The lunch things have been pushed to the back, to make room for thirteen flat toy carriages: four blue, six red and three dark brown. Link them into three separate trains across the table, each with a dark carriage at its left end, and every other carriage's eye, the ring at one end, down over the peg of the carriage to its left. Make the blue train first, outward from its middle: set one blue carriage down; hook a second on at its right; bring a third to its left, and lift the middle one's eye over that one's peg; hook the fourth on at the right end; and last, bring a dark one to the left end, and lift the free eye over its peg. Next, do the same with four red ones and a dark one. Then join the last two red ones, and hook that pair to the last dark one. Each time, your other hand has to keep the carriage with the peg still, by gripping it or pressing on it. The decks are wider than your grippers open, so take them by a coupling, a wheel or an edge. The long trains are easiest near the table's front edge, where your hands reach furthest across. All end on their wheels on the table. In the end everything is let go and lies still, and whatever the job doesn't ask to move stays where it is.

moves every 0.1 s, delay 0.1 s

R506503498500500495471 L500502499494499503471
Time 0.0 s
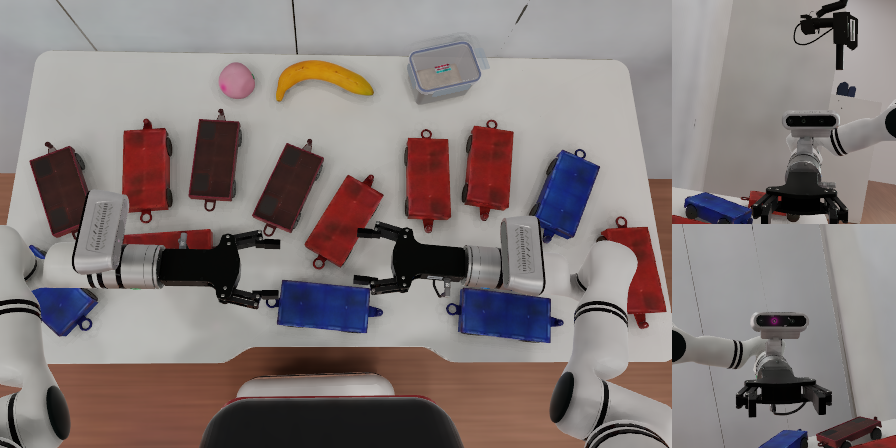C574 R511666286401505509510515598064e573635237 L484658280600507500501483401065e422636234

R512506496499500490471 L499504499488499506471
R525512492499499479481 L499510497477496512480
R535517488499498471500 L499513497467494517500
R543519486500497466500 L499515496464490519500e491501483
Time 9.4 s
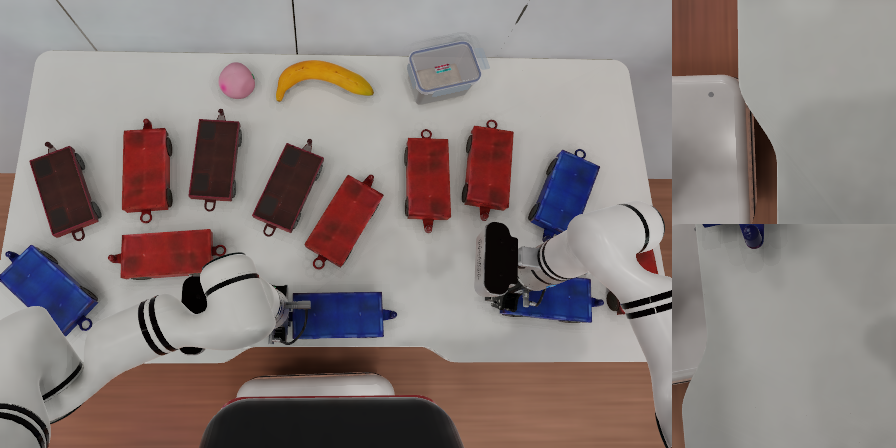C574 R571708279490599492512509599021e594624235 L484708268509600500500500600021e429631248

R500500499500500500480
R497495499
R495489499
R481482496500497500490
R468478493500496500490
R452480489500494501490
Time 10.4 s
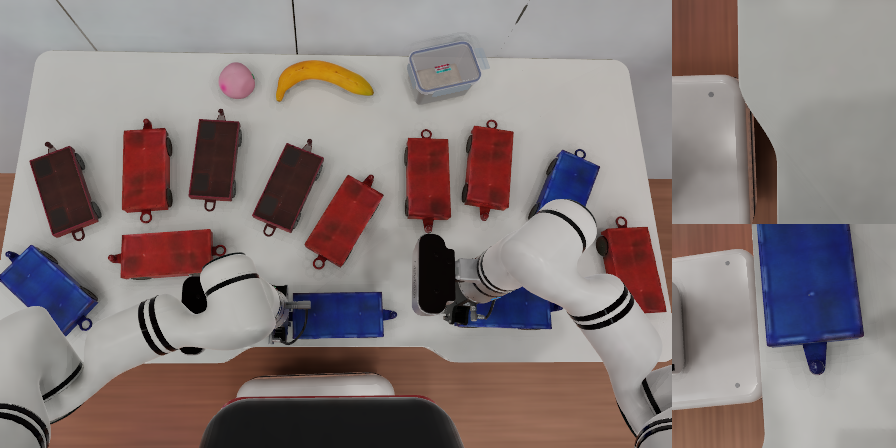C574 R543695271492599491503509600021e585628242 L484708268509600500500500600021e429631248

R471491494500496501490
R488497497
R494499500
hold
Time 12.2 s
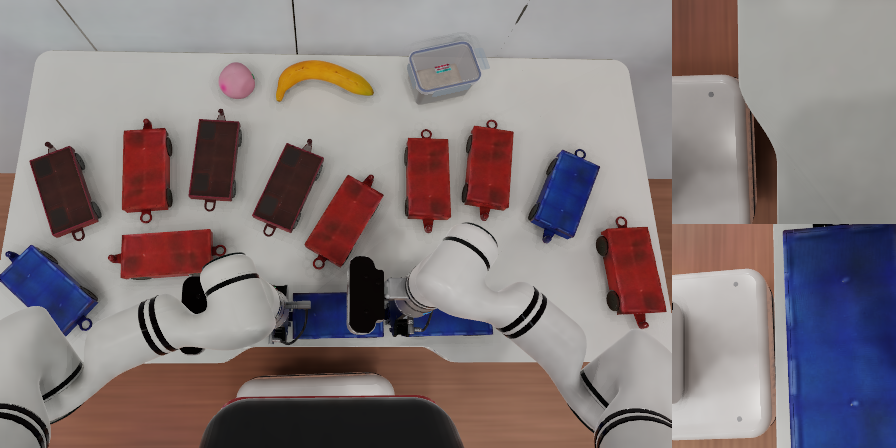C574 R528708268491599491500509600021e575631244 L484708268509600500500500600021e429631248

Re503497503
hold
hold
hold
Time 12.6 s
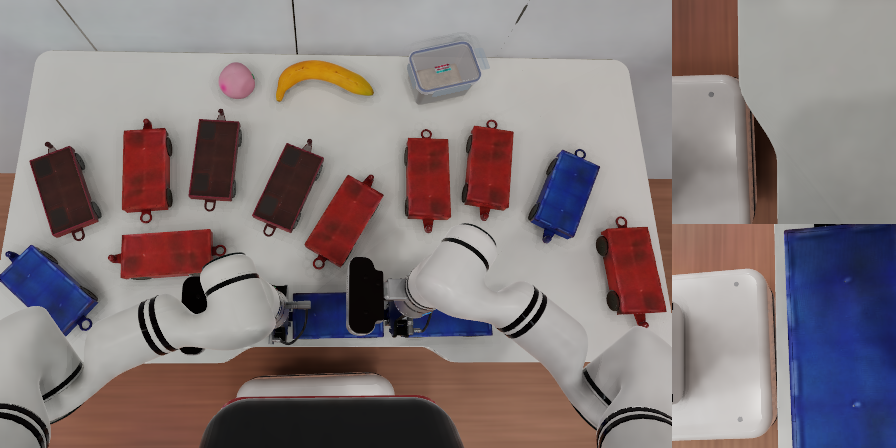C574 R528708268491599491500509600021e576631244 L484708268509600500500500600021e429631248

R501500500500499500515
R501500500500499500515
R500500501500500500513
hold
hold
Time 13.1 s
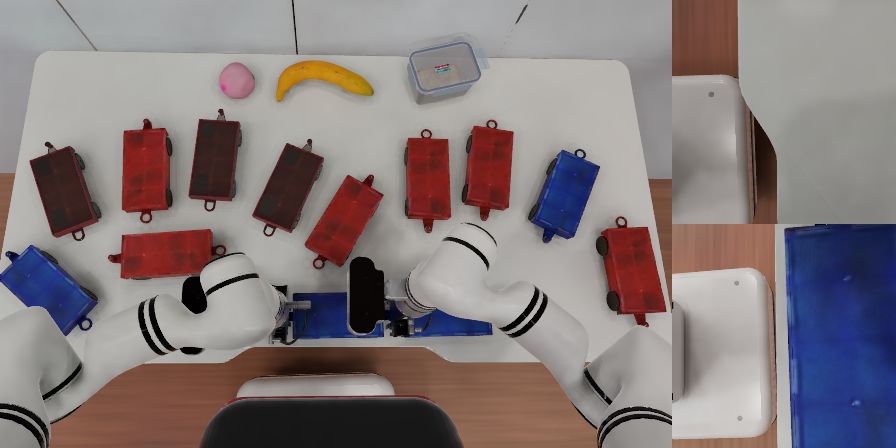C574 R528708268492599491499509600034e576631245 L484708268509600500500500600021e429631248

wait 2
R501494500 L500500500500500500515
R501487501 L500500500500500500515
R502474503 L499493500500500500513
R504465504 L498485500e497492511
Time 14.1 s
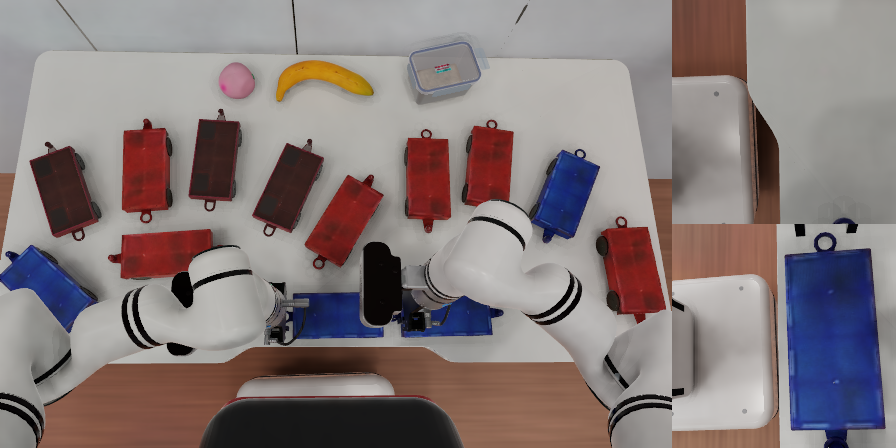C574 R532691270491599491499509600034e579627249 L483695267510600500508500600035e425626253

R509495501 L467490502504533503500
R504499499e508493504 L462494502505543503500
Re507493505 L457496503504545504500
L457496502504545504500e464480497
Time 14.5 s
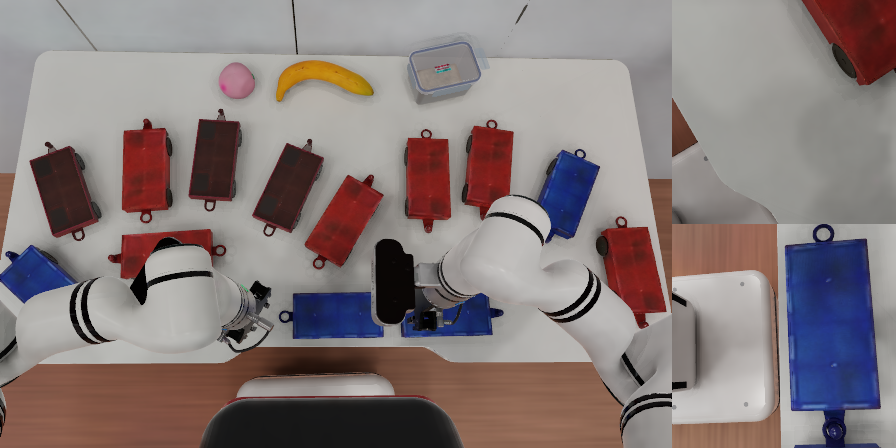C574 R534690270491599490499510600034e582625250 L470691267507600501563495578035e414619256

L457496502504545503500e464481493
L458496500503545503500
L457496501503545504500
L457496501502545504500
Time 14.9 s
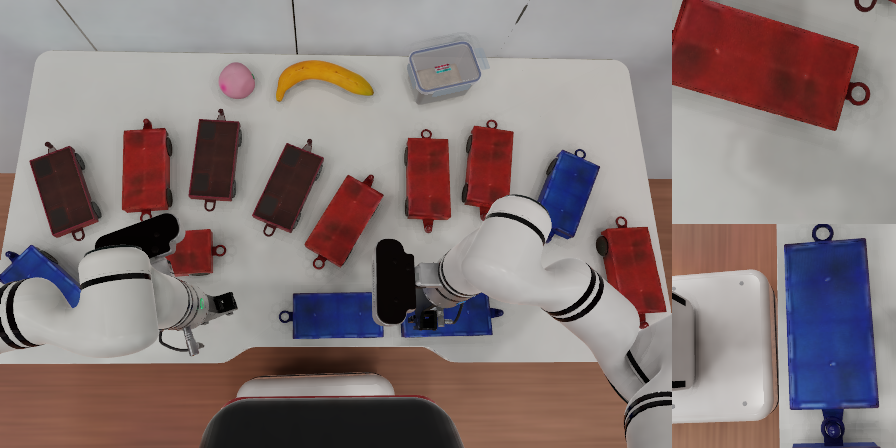C574 R534690270491599491499509600034e583624251 L455689267505600502598495518035e401610253

L456497501502545505500e470474485
Re504495504 L456497501502545505500e472476482
Re504495504 L458497499501544504500
L457497500501544504500
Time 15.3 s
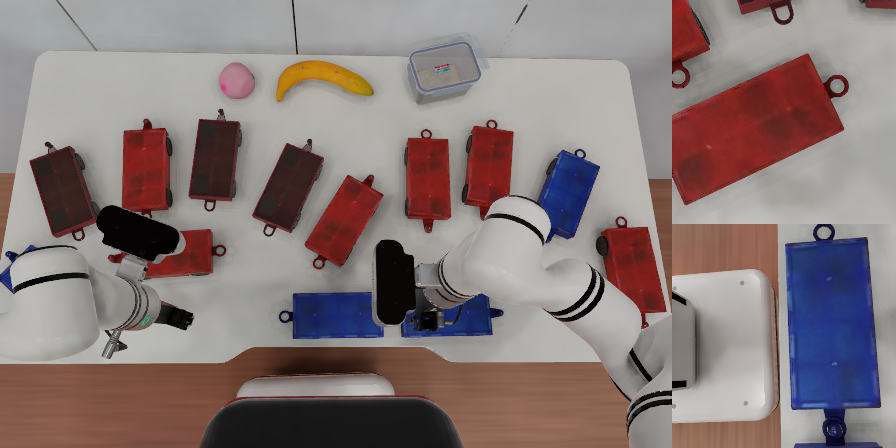C574 R534690270492599491499509600034e583623251 L440688268502600503586500450035e390598248

L457497500501545505500
L457497500501545505500
L457497499500545505500e484473477
L456498499500544505500e486476476
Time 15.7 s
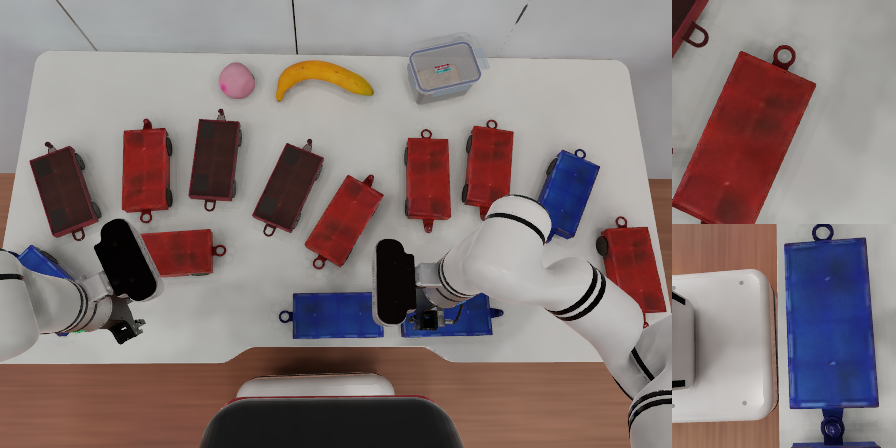C574 R534690270492599491499509600034e584623251 L424687268499600505532505405035e382585241

L457499499499543505500
L457498499499544505500
L458497500499543505500
L459498499499541505500
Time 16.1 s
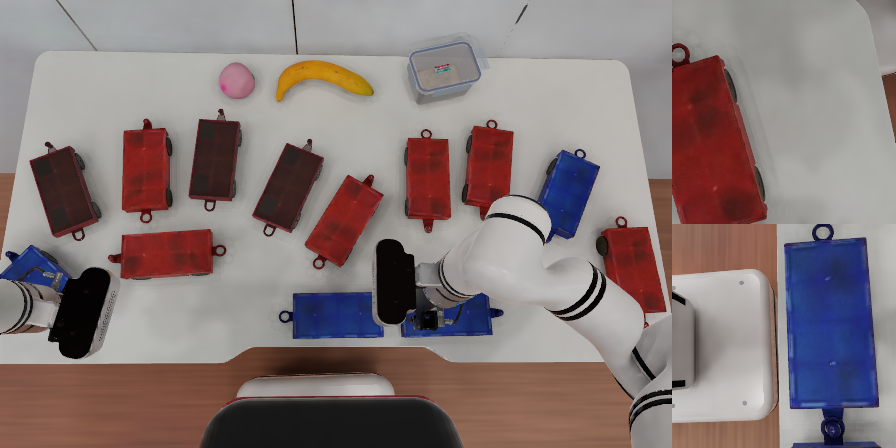C574 R534690270491599491499509600034e584623251 L409686268496600505464504407035e379576234

L469499499499529504500e497488487
L478499498499517503500e498495491
L490499498499508502500
L494499499
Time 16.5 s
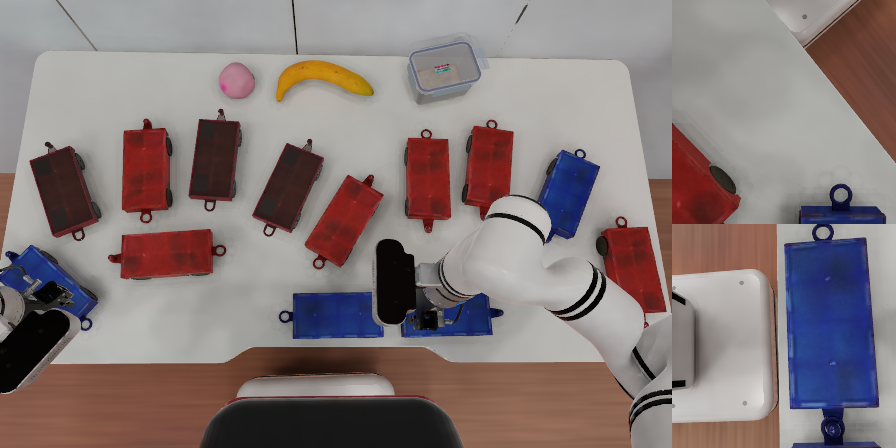C574 R534690270491599491499509600034e584623251 L400686268494600506436501423035e378572231

L497500499
L497500499
L497500499
L497500499
L498500499
L498500500
hold
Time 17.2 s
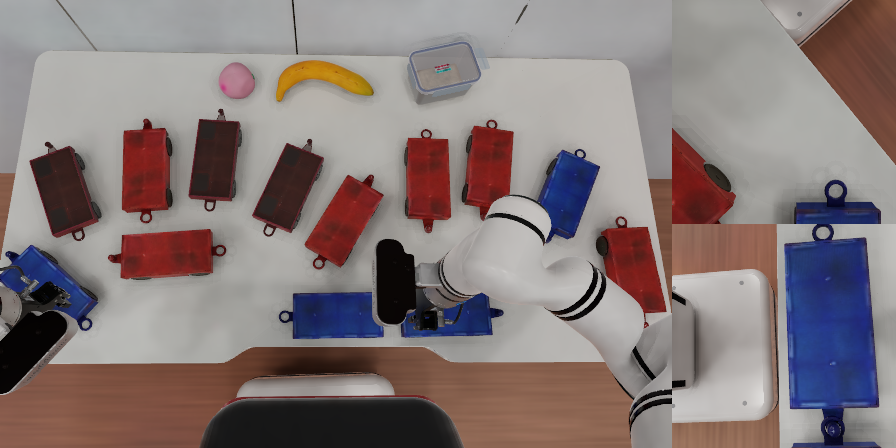C574 R534690270491599491499509600034e584623251 L400686267494600506436500423035e378572231

hold
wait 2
R488499500 L503506497
R476498499502500500500 L507512493
R453497497503499500500 L513525488
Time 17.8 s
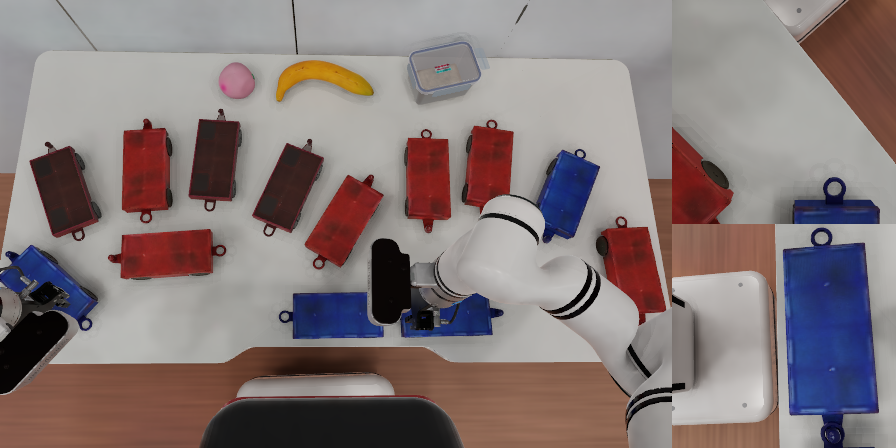C574 R530689270492599492500508600034e578623254 L400688267493600506437500423035e378575231

R436496495504498500500 L515534487
R425495495505497501500 L511537491
R426495494505497501500 L506536497
R444496495503498501500e456488517 L503529501
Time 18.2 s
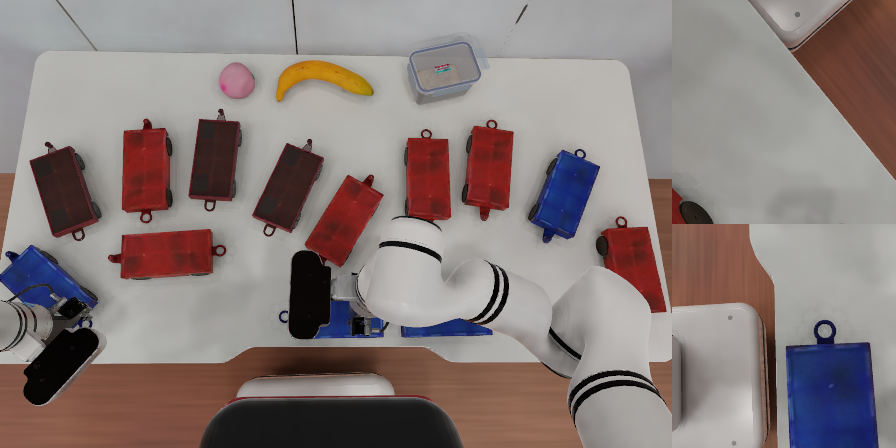C574 R504688269492600498500502600034e561624260 L403701264492600506437500423035e378585231

R461497496502498501500e471484516 L503523501
R484499500 L501515502e502515496
R494500500 L501509501e501510495
Re502490509 L502504500500499499465
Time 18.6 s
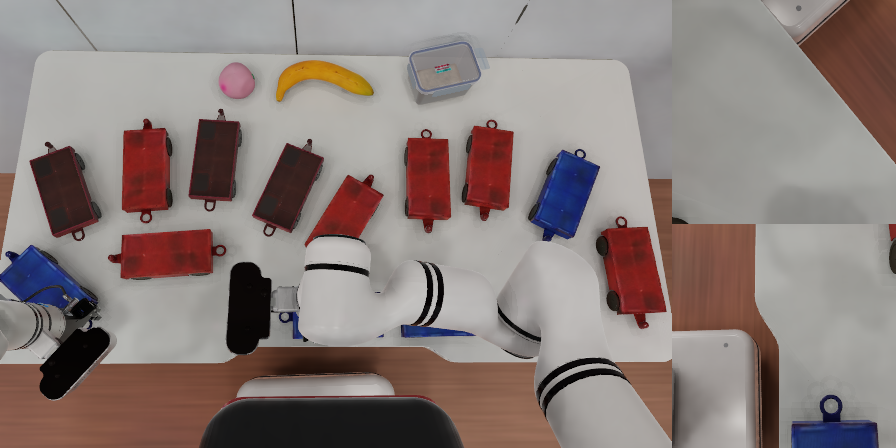C574 R494687268491600500498500600034e551620264 L402708264493600506436500423035e379591231

Re503487512 L502501500500500499465
R501499502 L502501500501500500477
L502501500501499500480
L502500499500500499480
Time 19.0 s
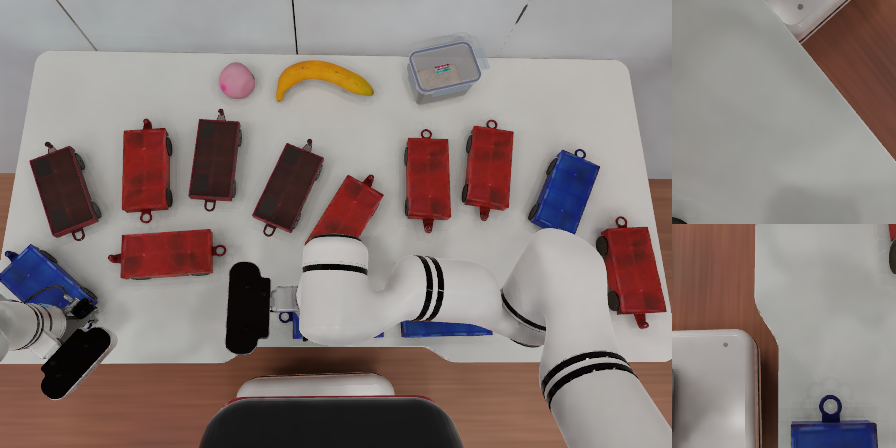C574 R494687268491600500498500600034e552618266 L402708264493600506436500423021e380592231

L502500500500500499480
hold
hold
hold
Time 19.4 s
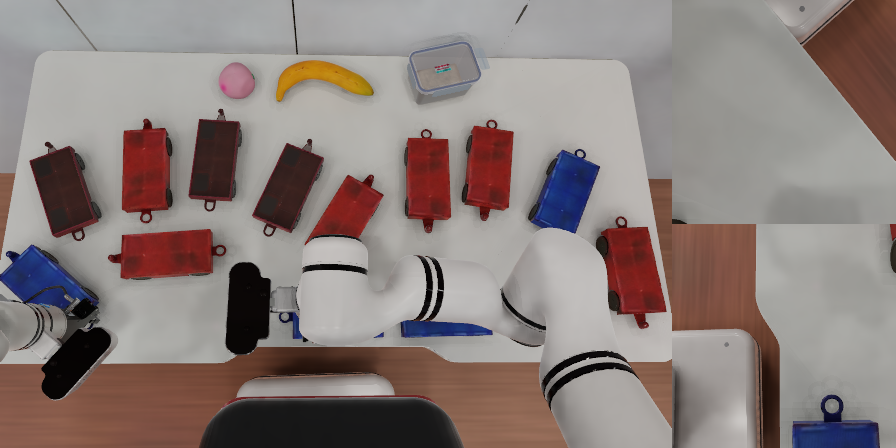C574 R494687268491600500498500600034e552618266 L403708264493600506436501423021e379592230

hold
hold
L501493500
L501486500
L498470501
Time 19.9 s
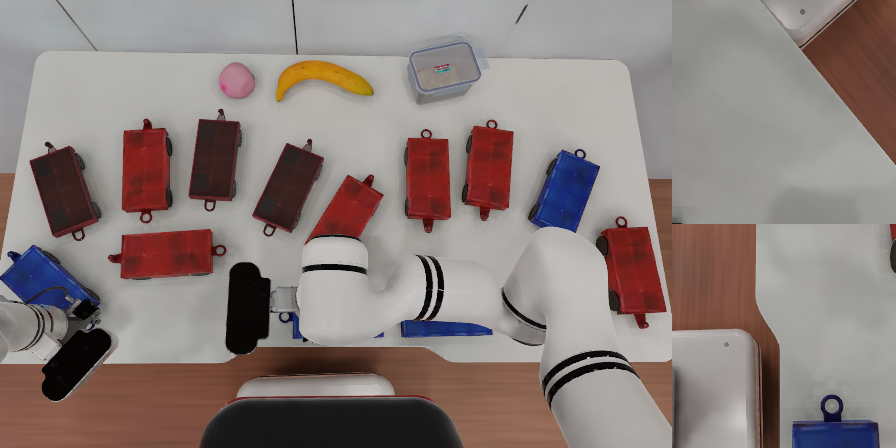C574 R494687268491600500498500600034e552617267 L404706264494600506436501423021e379589230

Re502489508 L496458501
Re502487510 L499460499500510501490
R501499502 L501468496500519502490
L507480493500530501490
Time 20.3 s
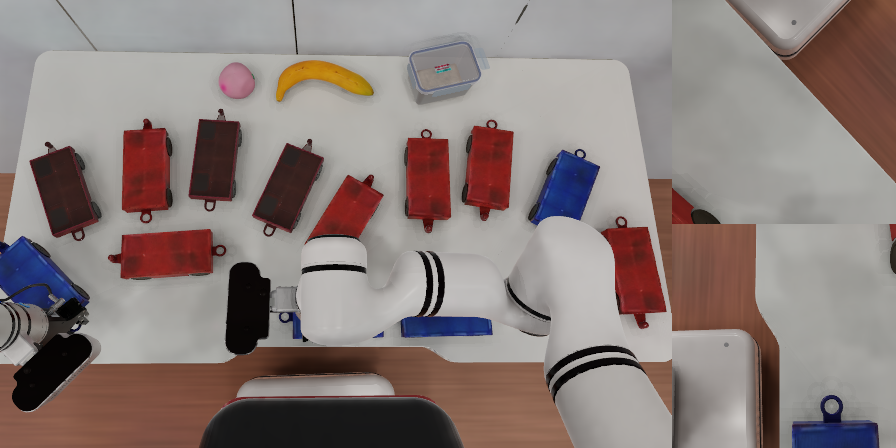C574 R494687268491600500498500600034e552615269 L405692263495600507426501433021e378579229

L510489491500539501490
Re501489508 L510494491501543501490e499491494
Re501487509 L511495495501544500490e499493495
R500499502 L510498496500542500490
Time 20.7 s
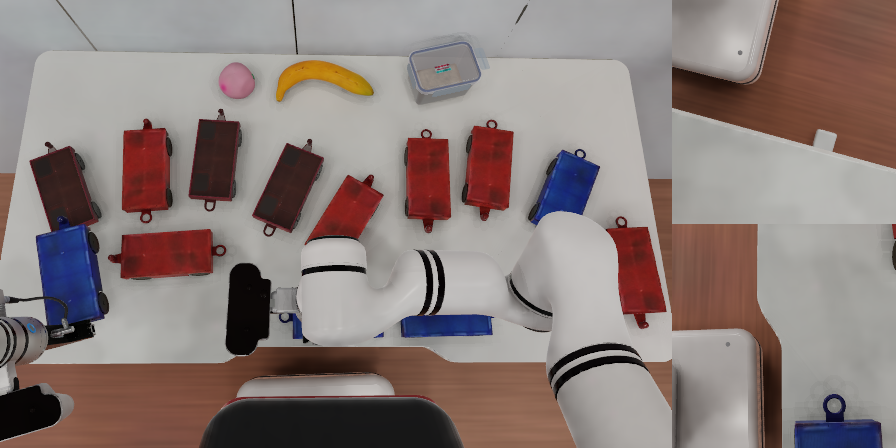C574 R494687268491600500498500600034e553613270 L410689259500600509401501489021e378573229

L511498499500542500490
L513498504501543500490
L514498507501543500490
Re500490506 L515499510501543500490
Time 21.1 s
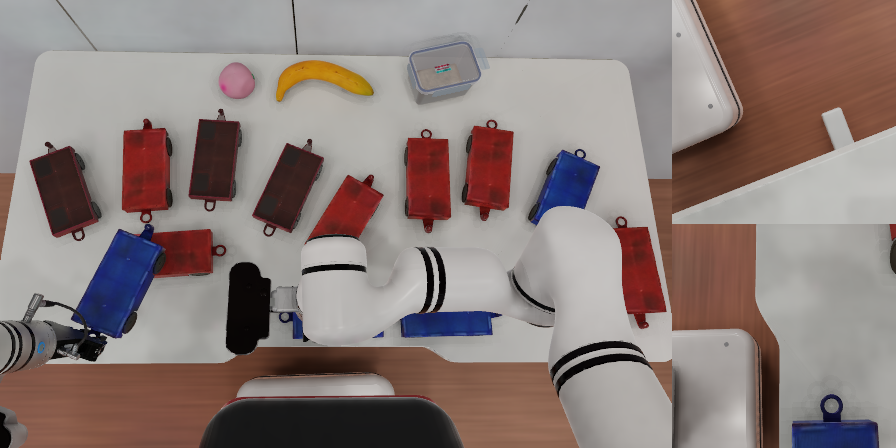C574 R494687268491600500498500600034e553612271 L416689258505600507414501551021e379571233

Re500490506 L517499512501543500490
L521499514501543500490e507508519
L523499515501543500490e507512520
L524503513500539500490
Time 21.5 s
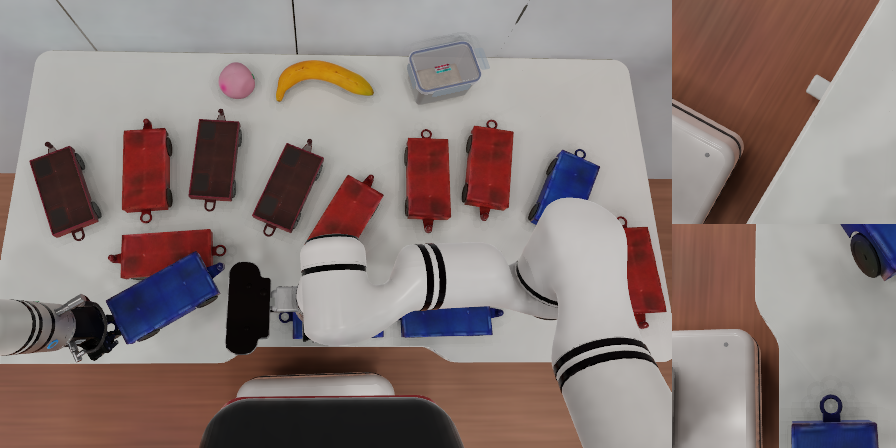C574 R494687268491600500498500600034e553610272 L423689263508600504463500593021e382573241

L525506513500536500490
L520517509500523500490
Re499491505 L514526505500511500490e507534509
R493505500e493493504 L509531500499505500490e504539501
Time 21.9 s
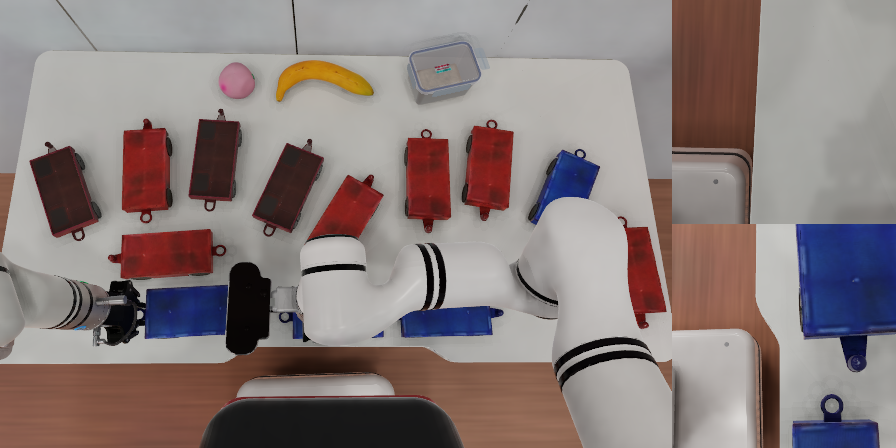C574 R494687267491600499498500600034e552610272 L430695267508600501497499600021e386581248

R487509501 L508533498
R476519498 L506528498
R470527498 L505522499
R476531497 L504513500e502518495
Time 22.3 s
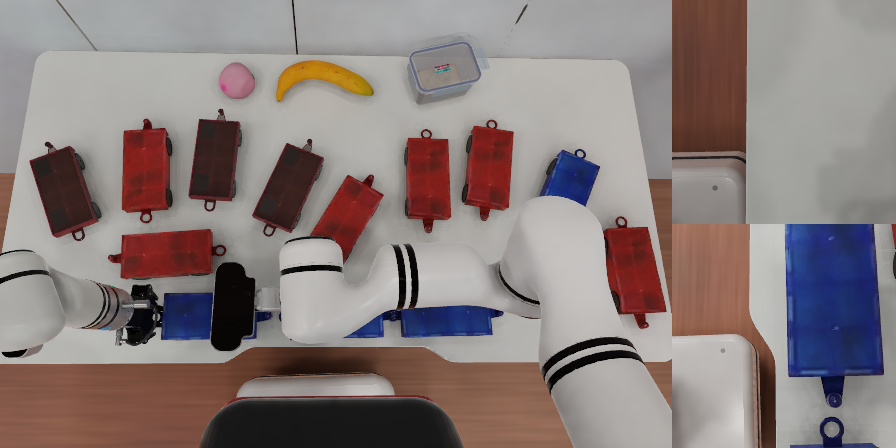C574 R486694268491600500498500600034e547610271 L432706267508600500498500600021e387592248

R485533496e482505493 L502508500e500514493
R494529497e489502496 L500504499
R497523499
R499515499
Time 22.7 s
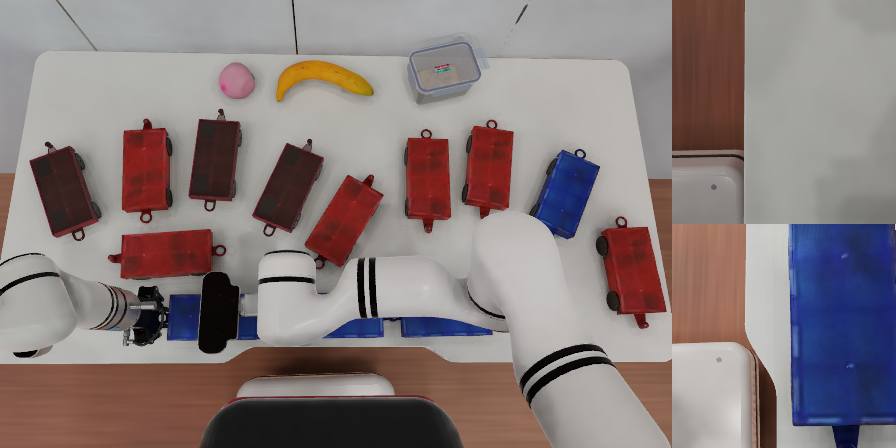C574 R483706268491600500498500600034e541612269 L433708267509600500498500600021e388596247

R500510498
R500504499500500500466e497493504
R500501500500500500466e496490506
R499499502501500500478
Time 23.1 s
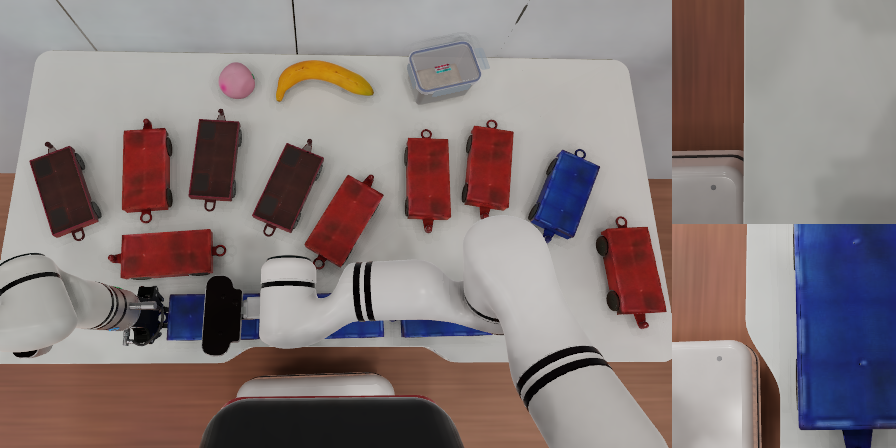C574 R483708267491600500498500600021e541612269 L433708267509600500498500600021e388596247

R500500501501500500480
R500500500500499500480
R500500499500500500480
hold
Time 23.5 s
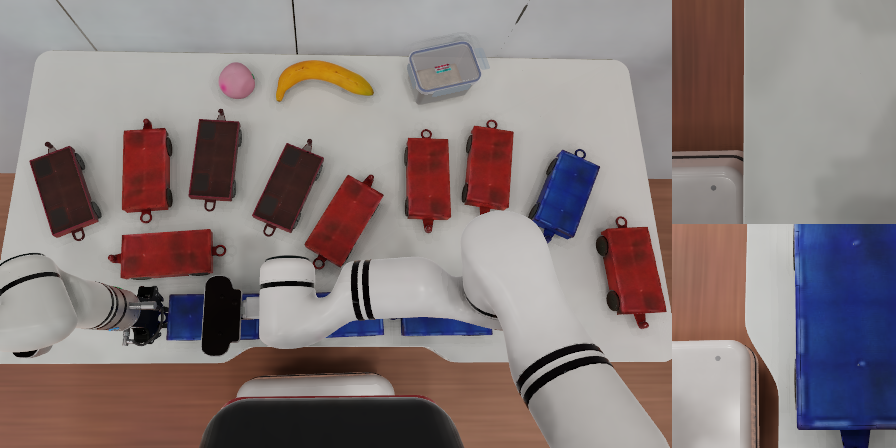C574 R483708267491600500498500600021e540611269 L433708267509600500498500600021e388596247

hold
hold
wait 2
R500496500
R500492500
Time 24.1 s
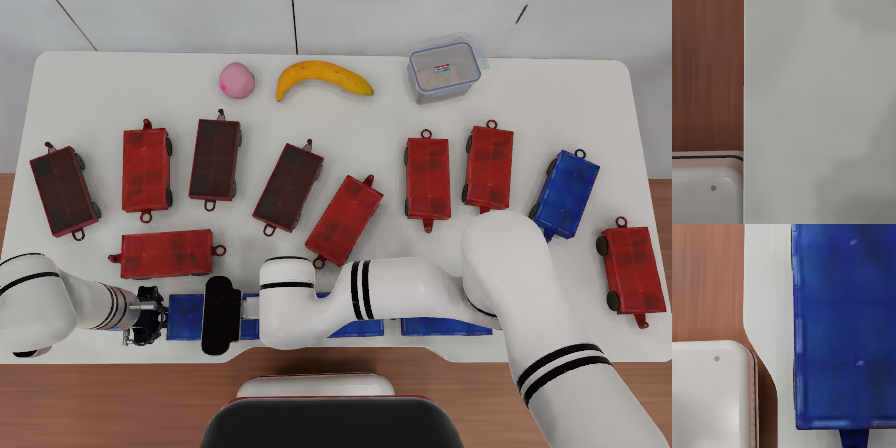C574 R483708267491600500498499600021e540611270 L433708267509600500498500600021e388596247

R499488500
R498487501
R491491501e490487505
R486497501e483488502
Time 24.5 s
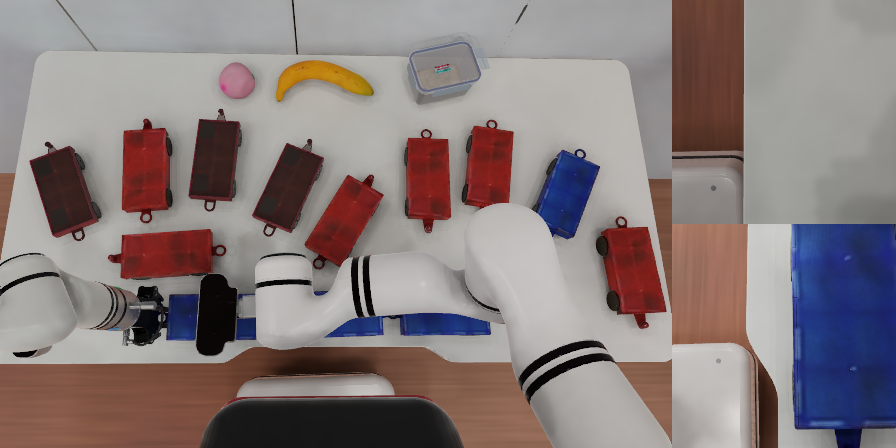C574 R481704267492600500498500600021e539608270 L433708267509600500498500600021e388596247

R487500501
R493502499
R497507499
R498511500
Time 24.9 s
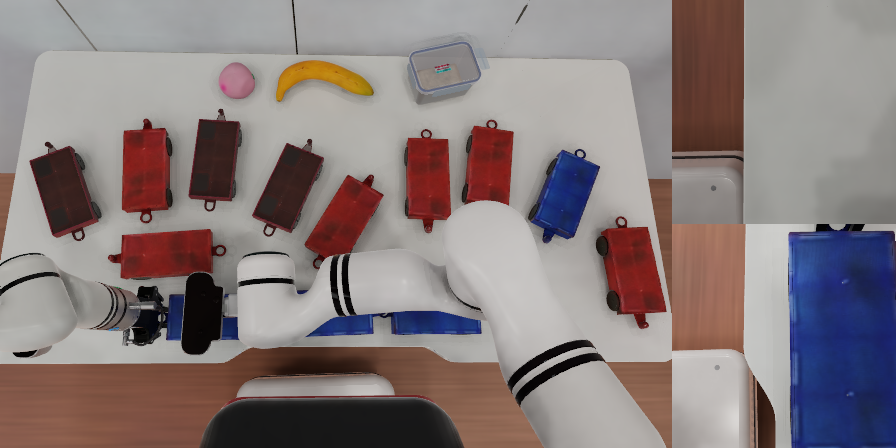C574 R478704268491600501498499600021e535606270 L433708267509600500498500600021e388596247

R500511499e495498499
R501509499e496495501
R500504500
hold
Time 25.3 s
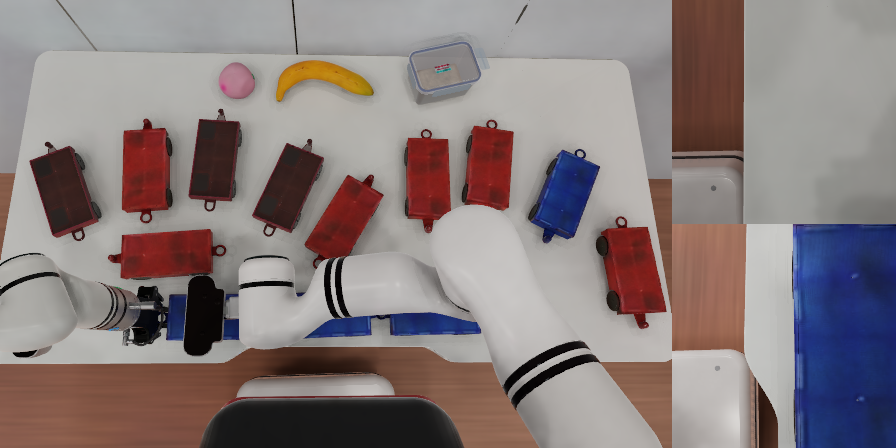C574 R478708268491600500497499600021e533606270 L433708267509600500498500600021e388596247

hold
hold
R500500501500500500515
R500500500500500500515
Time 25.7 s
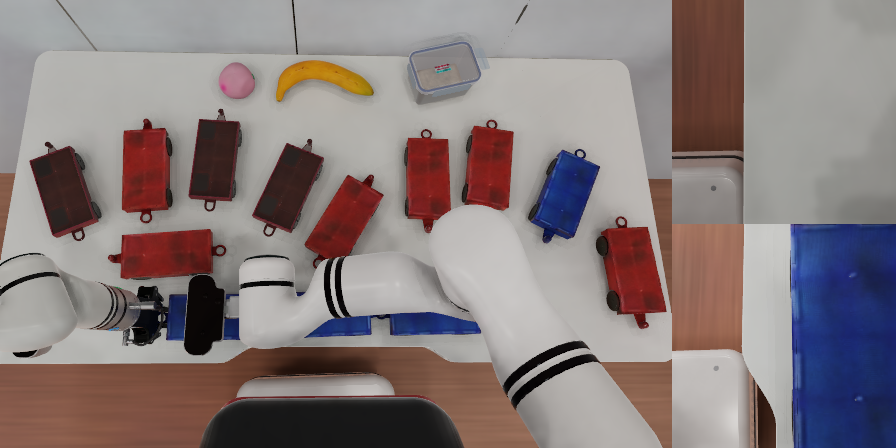C574 R478708268491600500498499600022e533606270 L433708267509600500498500600021e388596247

R500500500500500500513
hold
hold
hold
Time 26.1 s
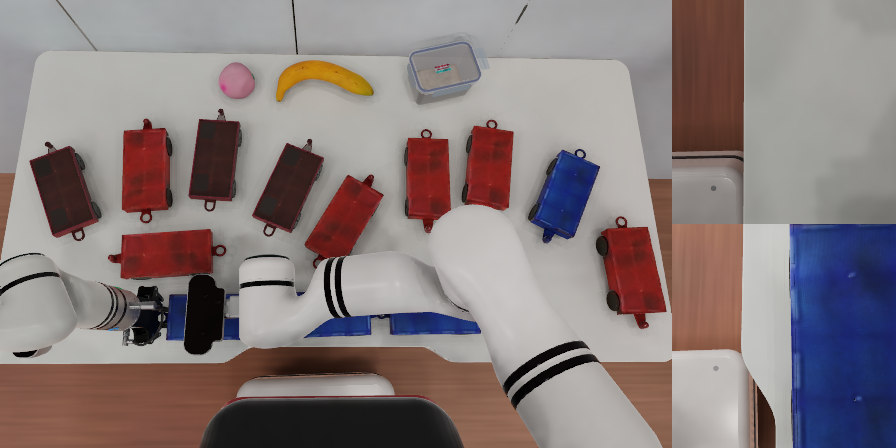C574 R478708268491600500498499600034e534605271 L433708267509600500498500600021e388596247

hold
R501492500 L500500500500500500515
R501483500 L500500500500500500515
R503470501 L500493500500500500513
R506462502 L499486501
R520469506501505499500 L498473502
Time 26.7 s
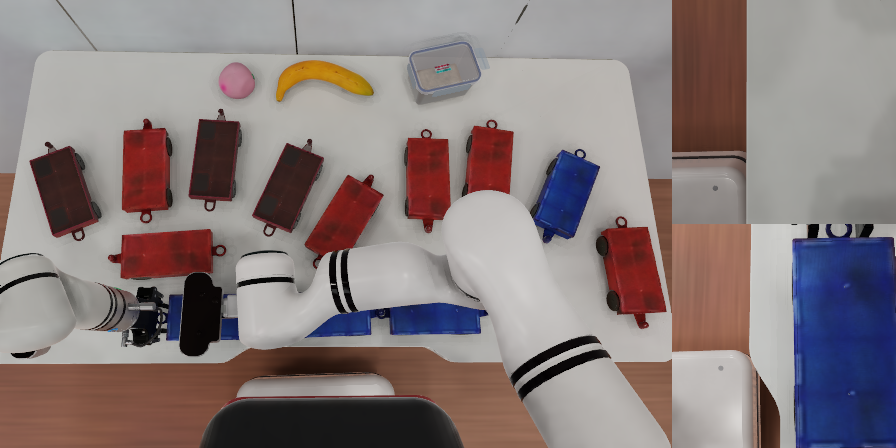C574 R479697267491600500498500600034e537601273 L433706267509600500499500600035e387593247

R534480509501509498500 L496464502
R553490513501514496500 L490465502
R564493516501518496500 L485470502
R570495517502519496500 L484480501e491481487
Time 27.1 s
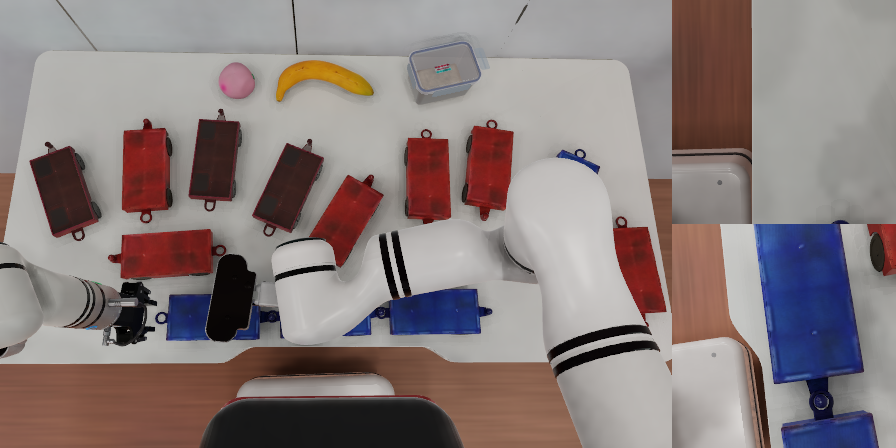C574 R497691271495600502516499599034e551596277 L430693267509600500499500600035e384584245

R570495516503520496500 L486487502e493488488
R571495515503520496500 L491495498
R571495516503519496500 L497498499
R571496516503520496500e558497480
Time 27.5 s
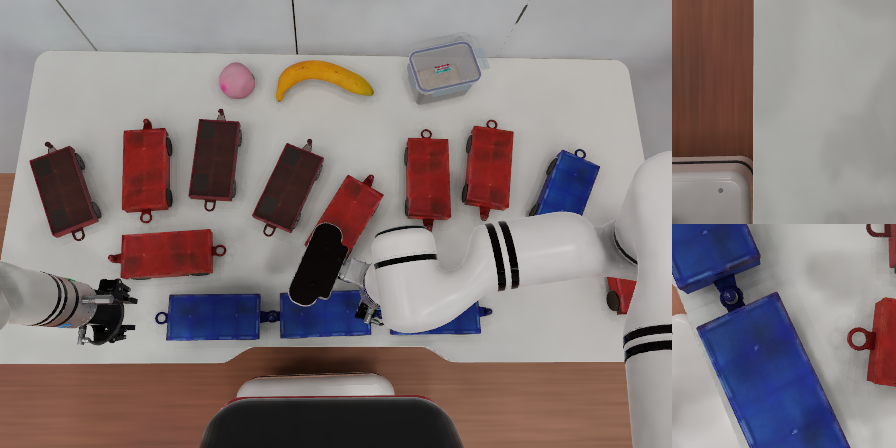C574 R524689277501600506542494590034e573593275 L426690267508600500498500600035e382580242

R571497515503520497500e557498474
R572498513503520497500
R572497513504520497500
R570497514504520497500
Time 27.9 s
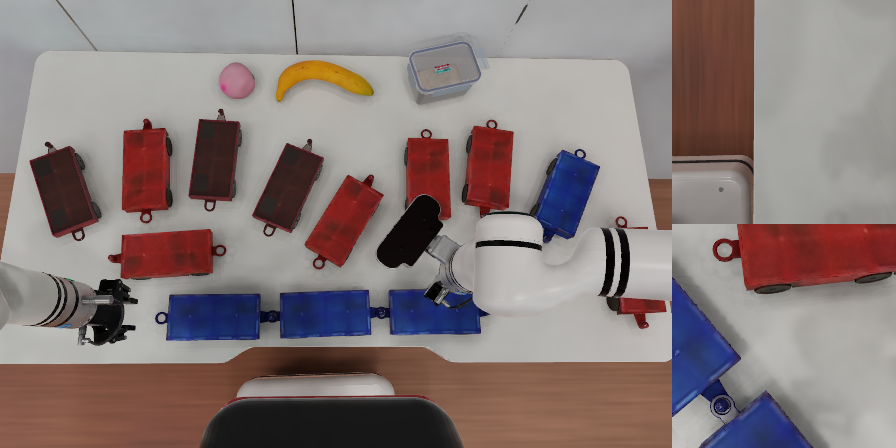C574 R552688283507599510565488575034e594590265 L426690267508600500498500600035e382580242

R571498514504520497500e538491462
R571499514505521497500e534493461
R573501510505521497500
R572500511505520498500
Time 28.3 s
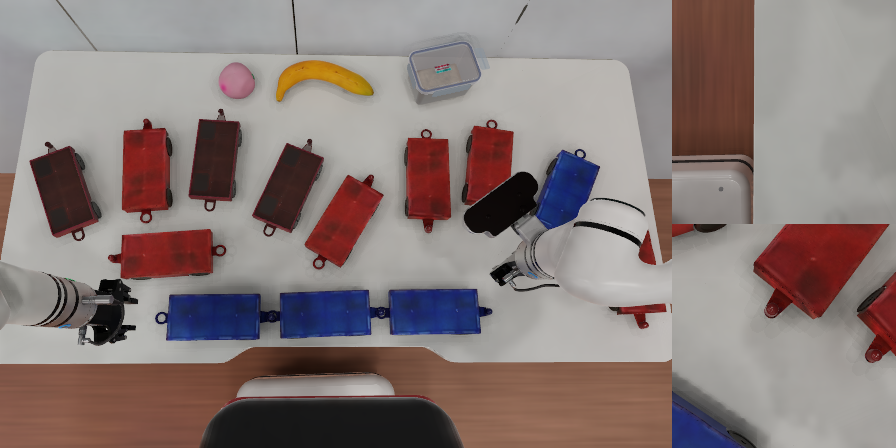C574 R579688288513598513582481554034e607585252 L426689267509600500498500600035e382580242

R572499512505520498500
R571500512506520498500
R570501511506520498500e511503474
R568501510506519499500e508508478
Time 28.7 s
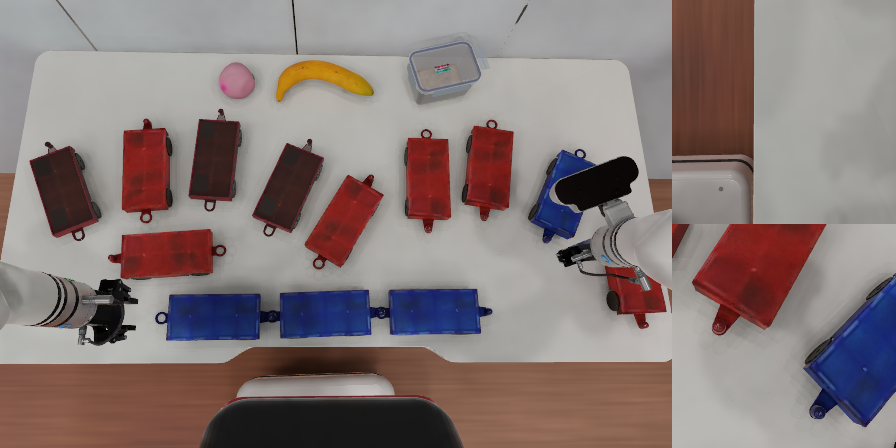C574 R608687295520596518593476528034e613582242 L426689267509600500498500600035e382580242

R565504507505519500500
R547503505504514500500
R530501505504509500500
R511502503502504501500
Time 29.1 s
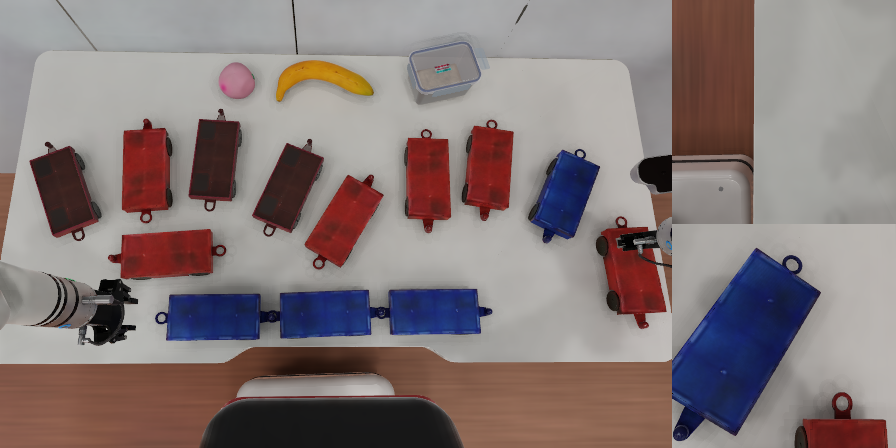C574 R628688298524595520596474507034e615584237 L426689267509600500498500600035e382580242

R504501500
hold
hold
hold
